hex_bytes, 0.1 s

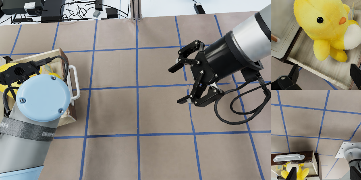R 82 406 196, -63 77 -10, 14 -1 -99, 88. L -330 484 186, -57 77 29, 71 29 64, 88. Camera 784, -4 91 42, 100 5 0

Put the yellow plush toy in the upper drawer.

800800800800800800002800800800800800800000
